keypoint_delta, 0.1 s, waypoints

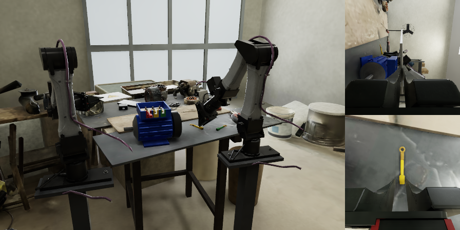R 142 449 1196, -47 67 58, 78 0 63, 23. L -312 295 1087, 57 1 82, -1 -100 2, 4. Camera 484, 0 32 95, 100 0 0

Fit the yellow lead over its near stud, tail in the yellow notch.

R496506504500505494507505498 L500500500501505500501496500
